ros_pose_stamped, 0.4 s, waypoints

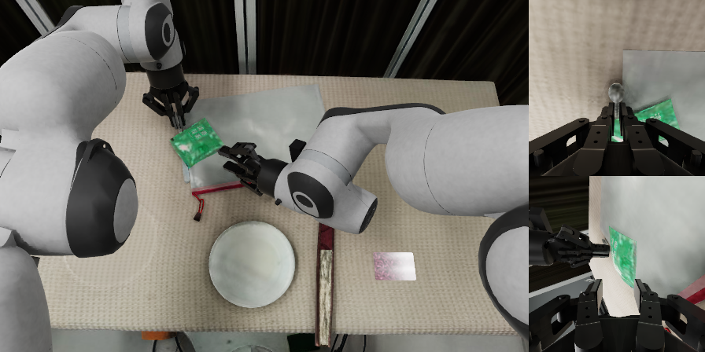R 518 56 65, 47 78 -41, -41 -22 -89, 37. L 631 185 25, -41 -9 -91, 18 -98 1, 6. Camera 188 -16 860, 35 -1 -94, 3 -100 2
right_pose: {position: {x: 0.5185, y: 0.0557, z: 0.0649}, orientation: {x: -0.776, y: 0.320, z: -0.079, w: 0.538}}
right_gripper: {position: 0.0366}
left_pose: {position: {x: 0.6313, y: 0.1851, z: 0.0251}, orientation: {x: 0.973, y: 0.086, z: -0.215, w: 0.026}}
left_gripper: {position: 0.0061}

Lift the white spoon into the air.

right_pose: {position: {x: 0.5188, y: 0.0557, z: 0.0649}, orientation: {x: -0.776, y: 0.320, z: -0.079, w: 0.538}}
right_gripper: {position: 0.0368}
left_pose: {position: {x: 0.6315, y: 0.1763, z: 0.0454}, orientation: {x: 0.972, y: 0.087, z: -0.219, w: 0.022}}
left_gripper: {position: 0.0000}
